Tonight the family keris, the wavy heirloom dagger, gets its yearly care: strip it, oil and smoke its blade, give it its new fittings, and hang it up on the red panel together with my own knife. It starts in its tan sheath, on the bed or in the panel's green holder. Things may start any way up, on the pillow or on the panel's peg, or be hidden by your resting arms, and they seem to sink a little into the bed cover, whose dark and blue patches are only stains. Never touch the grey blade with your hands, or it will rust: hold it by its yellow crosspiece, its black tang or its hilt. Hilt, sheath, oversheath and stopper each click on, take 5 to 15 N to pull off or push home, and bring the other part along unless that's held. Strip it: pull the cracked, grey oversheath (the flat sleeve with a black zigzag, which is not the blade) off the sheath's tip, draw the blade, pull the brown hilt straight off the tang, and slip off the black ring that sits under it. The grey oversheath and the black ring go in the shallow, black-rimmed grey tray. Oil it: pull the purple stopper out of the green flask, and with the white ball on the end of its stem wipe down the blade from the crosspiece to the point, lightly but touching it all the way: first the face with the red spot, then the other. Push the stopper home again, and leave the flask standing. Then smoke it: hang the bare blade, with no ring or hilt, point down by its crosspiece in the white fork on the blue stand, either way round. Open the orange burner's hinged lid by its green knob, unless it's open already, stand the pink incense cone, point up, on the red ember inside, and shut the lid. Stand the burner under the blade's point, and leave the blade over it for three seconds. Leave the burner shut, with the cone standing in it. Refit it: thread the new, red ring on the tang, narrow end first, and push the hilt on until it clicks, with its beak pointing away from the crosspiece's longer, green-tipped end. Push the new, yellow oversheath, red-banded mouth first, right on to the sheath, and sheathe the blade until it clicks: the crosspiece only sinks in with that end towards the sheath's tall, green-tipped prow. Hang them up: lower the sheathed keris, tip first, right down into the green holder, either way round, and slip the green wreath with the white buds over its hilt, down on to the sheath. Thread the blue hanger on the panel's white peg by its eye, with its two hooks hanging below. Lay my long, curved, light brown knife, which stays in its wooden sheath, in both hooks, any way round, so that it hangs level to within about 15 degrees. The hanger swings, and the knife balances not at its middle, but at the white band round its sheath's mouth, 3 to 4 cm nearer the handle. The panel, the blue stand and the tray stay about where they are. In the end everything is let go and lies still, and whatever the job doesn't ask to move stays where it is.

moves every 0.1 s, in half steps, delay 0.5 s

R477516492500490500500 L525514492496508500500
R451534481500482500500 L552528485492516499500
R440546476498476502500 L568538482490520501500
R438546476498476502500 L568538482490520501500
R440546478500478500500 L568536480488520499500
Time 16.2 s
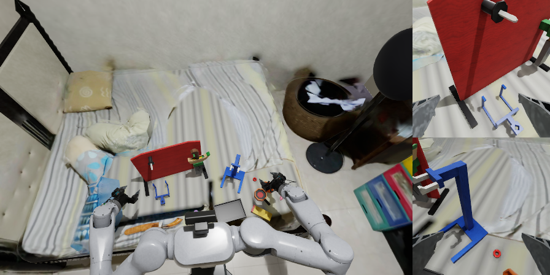C557 R584802373463558573589499546082e612722262 L388803356524559577595501469083e393757232

R440546476500480500500 L566536480488520499500
R440544476498478502500 L566538480490522501500
R440544476498476502500 L568538480492522503500
R442544477498476500500 L568536480492522503500
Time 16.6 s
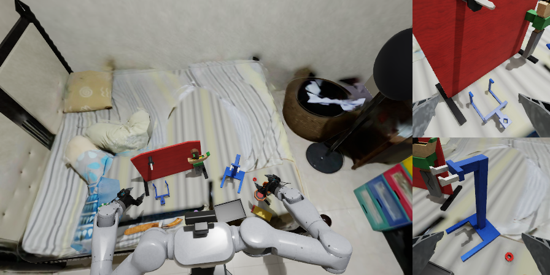C557 R574808369453558567582500558082e613723266 L398808353532563571591499460083e392756232

R442544477498476500500 L568536480492522503500
R440544476500476500500 L566534482492522503500
R438546476500476500500 L566532482492522503500
R438546476498476502500 L566532484493522505500
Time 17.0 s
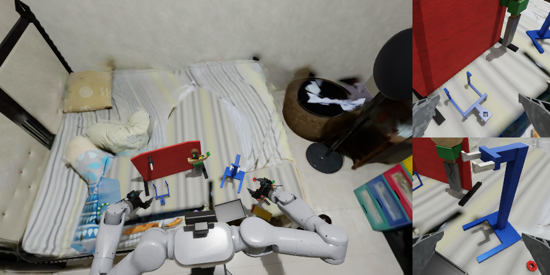C557 R562816365443557559572500570082e614725274 L410816349541568561585497447083e390754235

R438544476498476502500 L566534482495524506500
R438546476500474500500 L566534482493524505500
R438546474500476500500 L566534482495522506500
R438546474500476500500 L566532484495524508500
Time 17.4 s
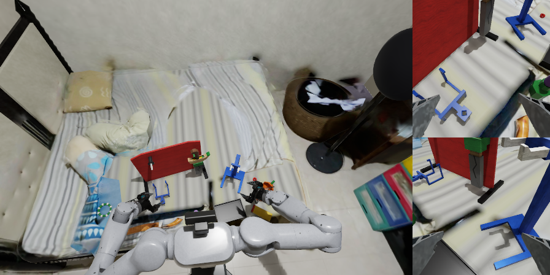C557 R551825360434557549559500580082e614728284 L423823345547572551576495436083e386752239

R438544474498476502500 L566532482495524508500
R461528484498484500500 L539516494500514504500
R461528482500484500500 L541518492500514504500
R452536479500480500500 L551528487497518506500
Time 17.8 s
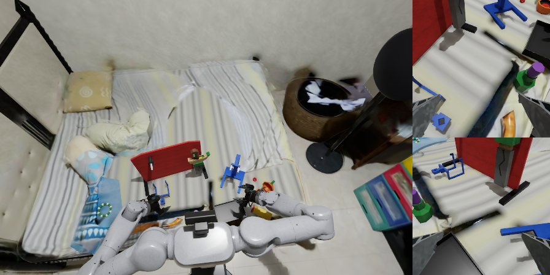C557 R537834355426556536544500590082e611734296 L438831341552576539564495424083e383752247

R438544474500476502500 L568532482495522506500
R438544474500476502500 L568530486499522506482
R438546474498476500500 L570530486499522506482
R438544474500474500500 L568532484499522508489
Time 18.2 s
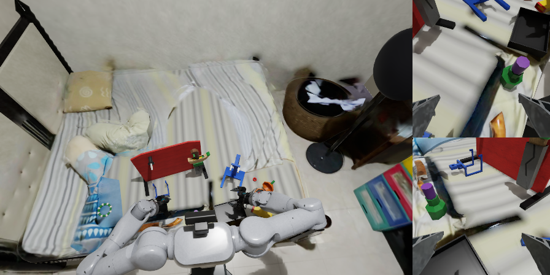C557 R530839352422556528534500594082e608739304 L445835339552579532556497417083e382756253

R436542474500474500500 L570530484499524508484
R438542474500474502500 L572530483499524508485
R438542474500474502500 L570530486499522508491
R438542476500476500500 L545518492500512502500
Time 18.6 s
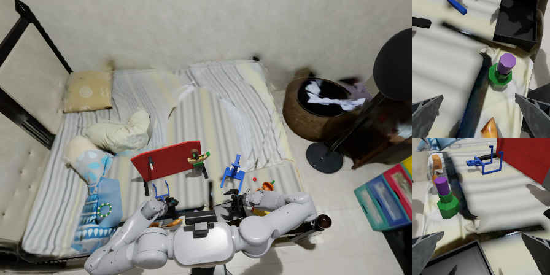C557 R518848348418556515518500598082e602745313 L457842335551583522542498409066e386764259

R436542476500478500500 L518504498
R440538476500480502500
R459526482500486502500
R467520487500488500500
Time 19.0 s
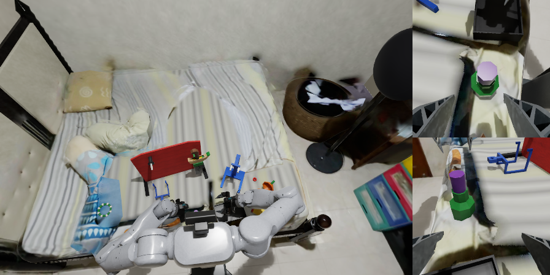C557 R507856343417555500501500600082e593753322 L470849331548587514527500404051e390771264

R471520489500488500500
R469518489500488502500
R475516490500490500500
R479514492500494500500
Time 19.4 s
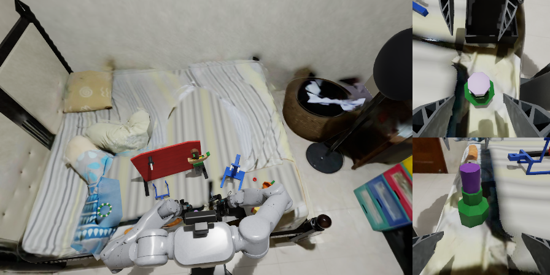C557 R497863339417555490488500599082e583760327 L472850331548586513526500403050e392774266

R482512494502494500500
R486510495
R488506495500496500500
R490506495
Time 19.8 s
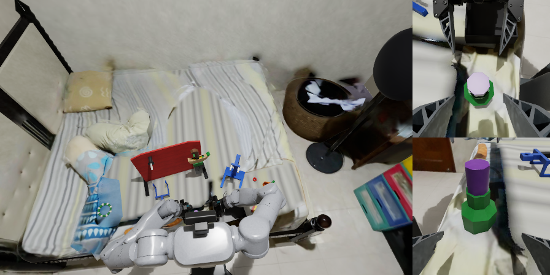C557 R492866337418555484481500598082e578763329 L472850331549586513526500403050e392774266

R490506497500496500500
R490506497
R492504497500496502500
R496502498
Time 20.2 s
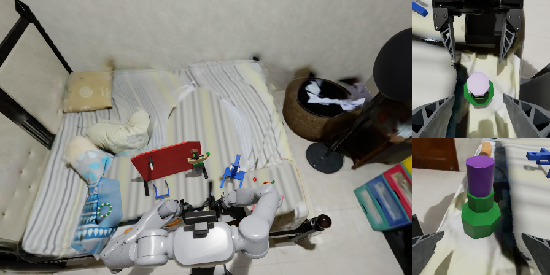C557 R489868336419555481478500597082e575765329 L472850331549586513526500403050e392774266

hold
hold
hold
R476518496500492500500 L514520505500492500500
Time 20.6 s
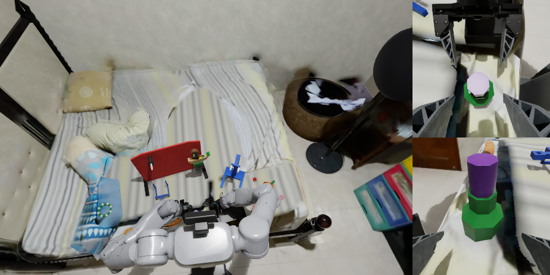C557 R488869335419555479475500597082e573766330 L472850331549586513526500403050e392774266

R453534490500482498500 L527542511500482500500
R441536485500486500500 L534548503498488500500
R445530483 L530542499
R465524483 L520530504
R475514490 L514520505
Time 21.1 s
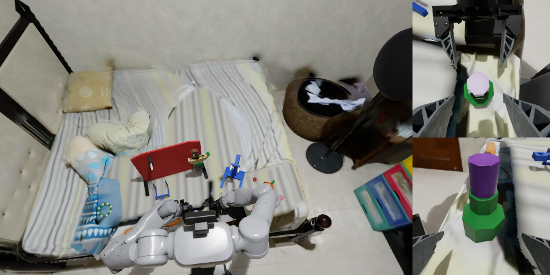C557 R486872335420555476471500596082e568769329 L473852333548586516530501405050e394776266

R488506497500502500460 L508510503500500500460
R496502500500502500460 L504504502500500500460
R500502500500500500460 L502500502500500500463
R500502500500500500460 L502500500500500500473
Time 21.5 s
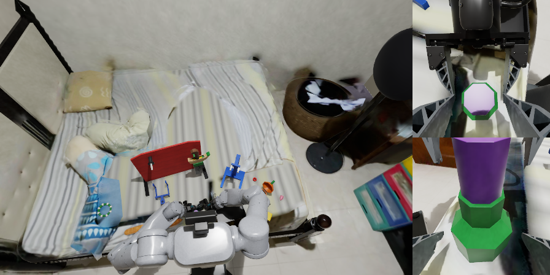C557 R477877332421555472467500594082e560773329 L478859333547587517533500406050e399780266

R500502500500500500460 L502500500500500500472
R500502500500500500460 L502500500500500500473
L502490500
L502480500
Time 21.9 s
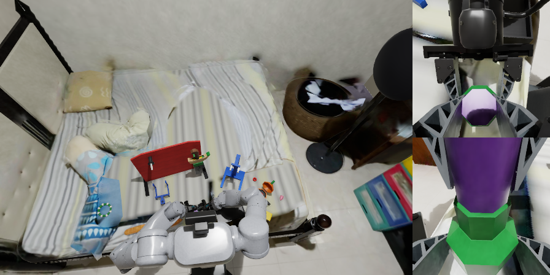C557 R476877332421555473468500595056e558775329 L478860333547587517533500406028e400781266

L502472502
L502472502
L502472502
L500472502
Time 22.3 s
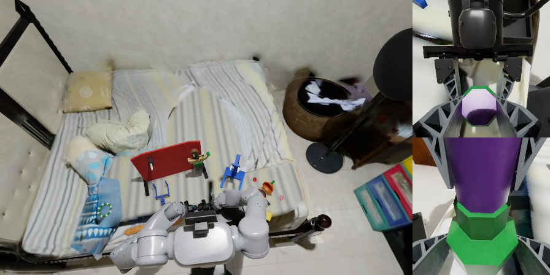C557 R475877332421554472467500594056e558775328 L478860333547587517533500406028e400781266

L498492502
L498514502
L498526500
L502528498
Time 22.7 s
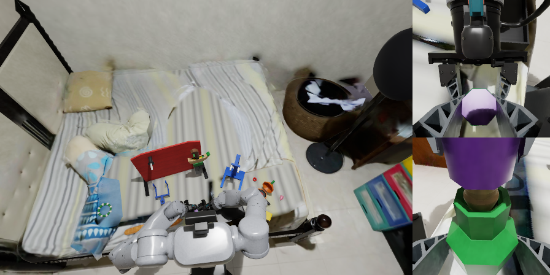C557 R475877332421554472467500594056e558775328 L479855333547587517533500406028e399781266

R502500500500500498521 L502518498500500500517
R502500500500500498521 L502506500500500500518
R502500498500500500518 L502500500500500500516
hold
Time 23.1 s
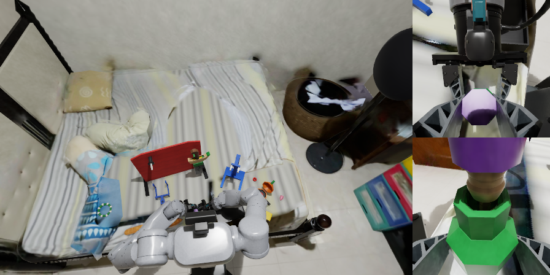C557 R475877332421554472467500594056e558775328 L478856334547586517533501406028e399780266

hold
hold
hold
R525482508 L494490495
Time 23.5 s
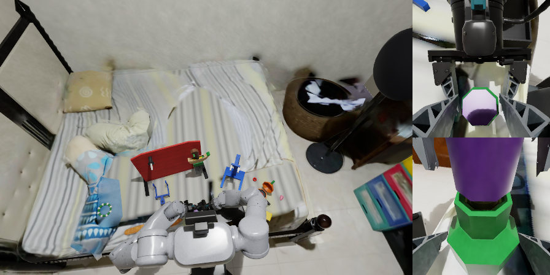C557 R476878332421555473468500595075e559775329 L478858334547586517533500406045e400781266

R547464518 L488478495
R552462527 L482476494
R543442534502508502500 L474464494
R534418541501514506500 L467450489
R524412546501518508500 L474466496
R512420545501518508500 L486490499
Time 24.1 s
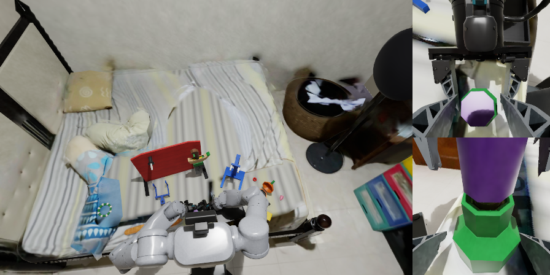C557 R479874333421554472467500595075e563772329 L478856333548586517533500406045e398780265

R505426537501516508500 L494500497
R503448528501512506500 L496500498
R501448530501512506500 L496500498
R501440534501514506500 L496500498
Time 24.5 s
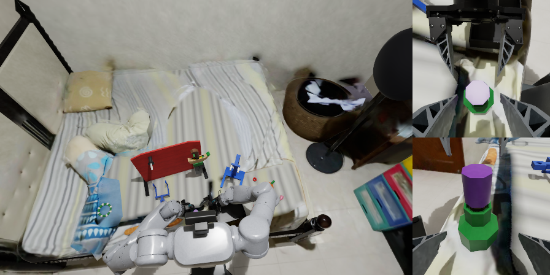C557 R486859341416551480476499597075e575762331 L474848332547586517533501406045e395776264

R500428540501516508500 L496500500
R501448530501512506500 L494502499
R501450530501512506500 L494502499
R501442536501516506500 L494502499
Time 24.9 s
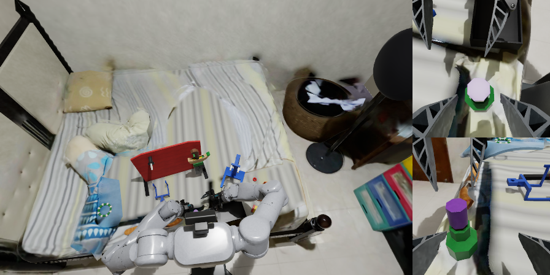C557 R487848346413548488485498599075e583756329 L474848332548586517533500406045e394776264

R500430544501518508500 L496500502
R501448530501512506500 L496500502
R501450532501512506500
R501442538501514506500
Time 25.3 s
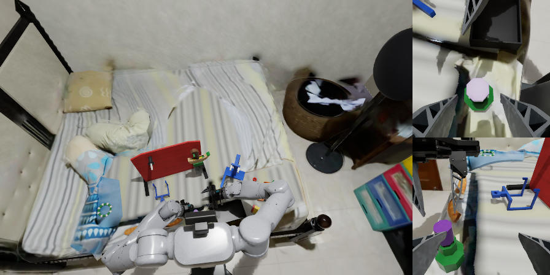C557 R487839351411544495493497600075e588751328 L474848331548586517533500406045e394776264

R500432546501516508500
R501450532501512506500
R501454534501512506500
R502446542501516508500
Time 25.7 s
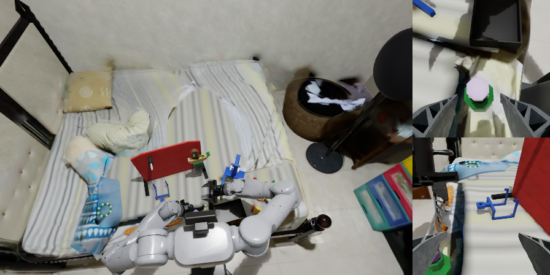C557 R487827359409540506505497600075e593747325 L474848331547586517533500406045e394775264

R501436552503518508500
R501456534501512506500
R501458538501510506500
R502454548501512506500
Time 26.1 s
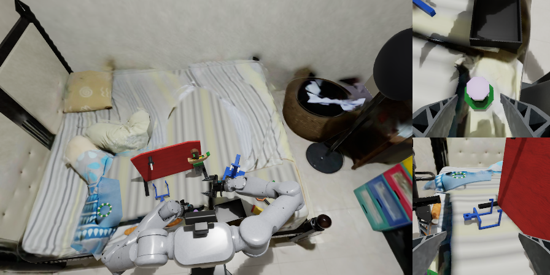C557 R487819365408537514514497599075e595744323 L474848331547586517533500406045e394775264

R500444560503514506500
R500460542502510504500
R500464544501512506500
R501464556501516508500
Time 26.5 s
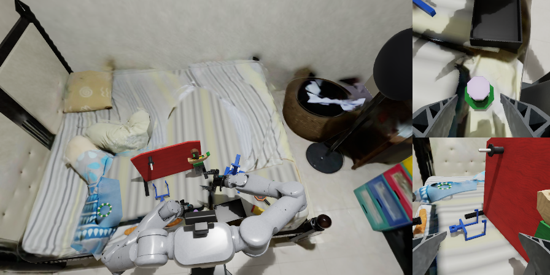C557 R488808375408532524525497597076e597741322 L473848332547586517533500406045e394775264

R500460564501516508500
R500470548501510506500
R498482542502508504477
R498490542502508504477
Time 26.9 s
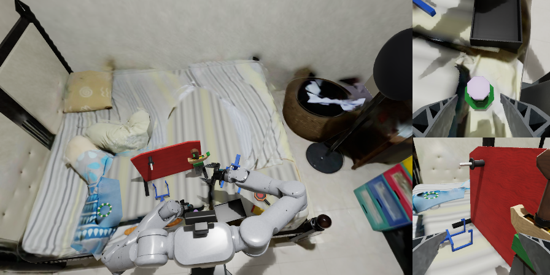C557 R488801383410528532533498595076e597740323 L473848332547586517533500406045e394775264

R499492538502508504486
R499494530500506502500
R498496524500504502500
R498494522500504502500
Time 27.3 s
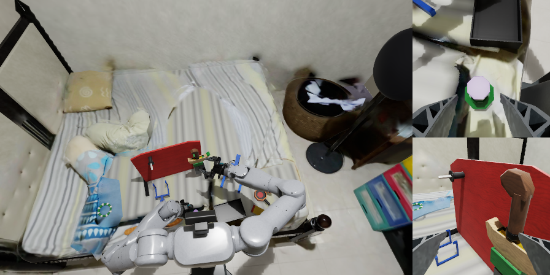C557 R489796393412524540541499591067e596740324 L473848332547586517533500406045e394775264

R497494516
R497496514502502502500
R497496512
R499498510500502502500
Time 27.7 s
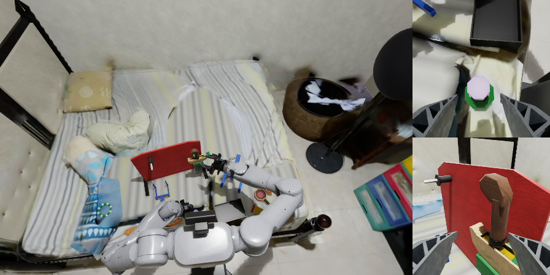C557 R489795400413523544545499589053e594741326 L473848332547586517533500406045e394775264

R499496512
R497496512500502502500
R495496506
hold
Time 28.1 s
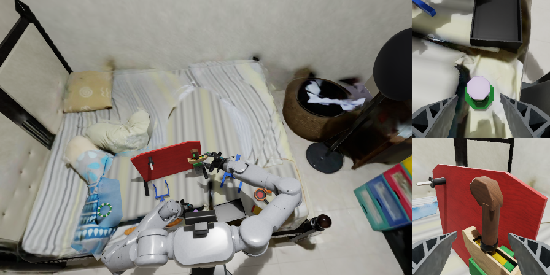C557 R489795403414522546547499588053e593741327 L473848332547586517533500406045e394775264

hold
hold
R475504514
R457508526
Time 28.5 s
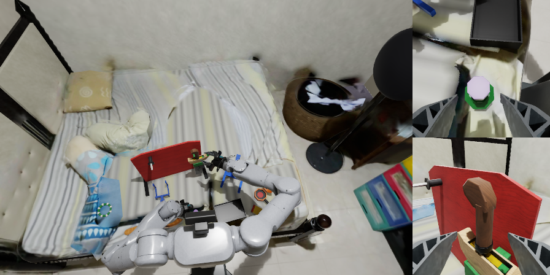C557 R489794404414521547548500588053e592742328 L473848332547586517533500406045e394775264

R456508522
R464508517
R468508515
R471506513
R479504510
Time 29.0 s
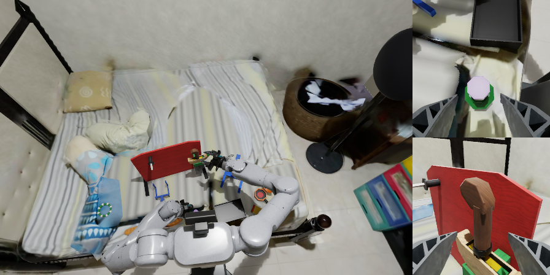C557 R485795407414521547548500588053e590743329 L473848332547586517533500406045e394775264

R483504508
R485504509
R487504507
R494502503
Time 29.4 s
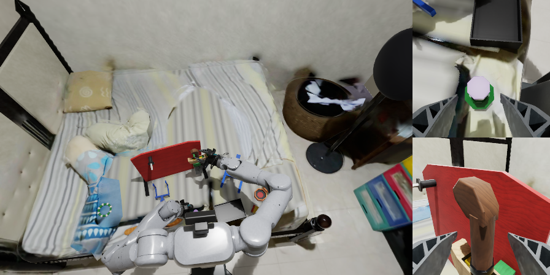C557 R479797410414521547548500588053e584745334 L473848332547586517533500406045e394775264

R498500502500500500460
R498500502500500500460
R498500500500500500460
R500500500500500500477
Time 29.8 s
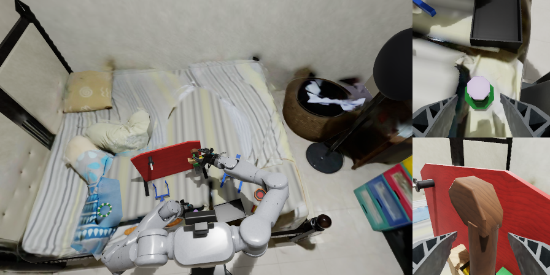C557 R476797412414521547548500588053e582746335 L473848332547586517533500406045e394775264

R500500500500500500477
R500500500500500500477
R500492500
R500484500
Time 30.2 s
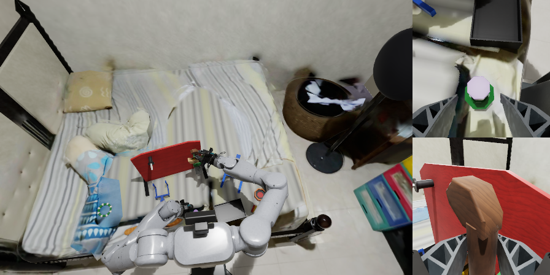C557 R476797412414521547548500588023e581746335 L473848332547586517533500406045e394775264

R500484500
R500486502
R498490504
R498490504
R498490504
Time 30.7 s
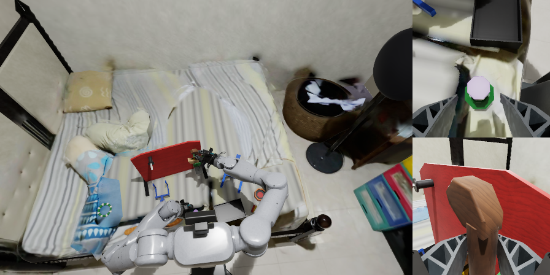C557 R476797412414521547548500588023e581746335 L473848332547586517533500406045e394775264

R498490504
R498490504
R498490504
R498492502
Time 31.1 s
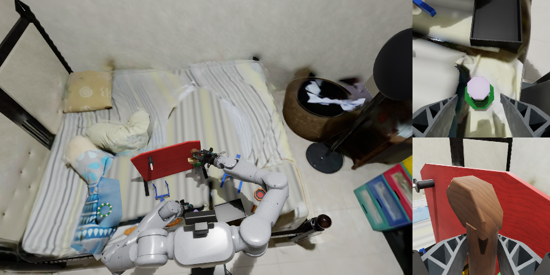C557 R476796412414521547548500588023e582745335 L473848332547586517533500406045e394775264

R500496500
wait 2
R500496498
R502494498
R502488500
R502482500
R502478500
R502480500
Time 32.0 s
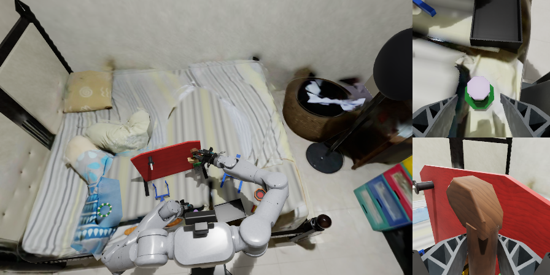C557 R476796412414521547548500588023e582745335 L473848332547587517533500406045e394775264

R502466502
R502452502
R502440502
R502442502
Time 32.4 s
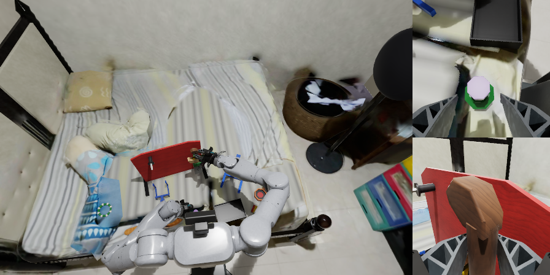C557 R476793411414521547548500588023e583744335 L473848332547587517533500406045e394775264

R502436502
R502428502
R502416502
R502408502
